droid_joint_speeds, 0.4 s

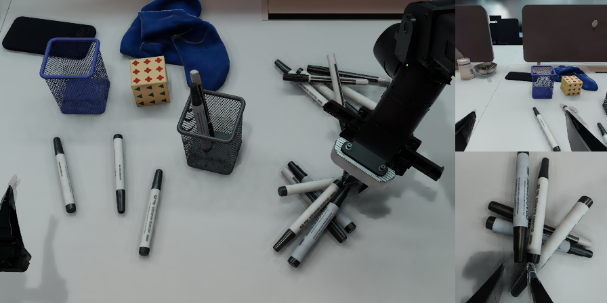R joints 9 124 100 -81 -24 -139, 341 -172 34, -35 36 -86, 60 80 9, 24. L joints 1 2 1 4 2 0, 247 291 159, 100 -3 -1, -3 -100 1, 88. Camera -24 -16 687, 53 3 -85, 1 -100 -2

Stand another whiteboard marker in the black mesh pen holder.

[0.12, -0.16, -0.31, 0.20, -0.03, 0.13, 0.75, 0.00, 0.00, 0.00, 0.00, 0.00, 0.00, 0.00]
